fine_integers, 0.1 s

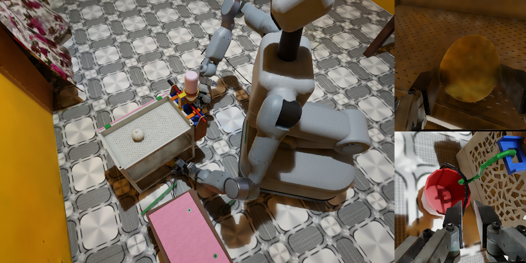R 351 -84 179, 10 70 -71, 75 41 52, 15. L 475 203 32, 82 -36 -44, -40 -92 0, 60. Camera 208 707 1366, 9 -49 -87, -98 -18 0
35056,-8393,17914,-11738,-24407,-10737,1488,47476,20299,3151,24422,-5104,15293,6050

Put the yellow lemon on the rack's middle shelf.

35073,-8373,17917,-11750,-24416,-10723,1557,47625,20280,3237,24416,-5116,15288,2015
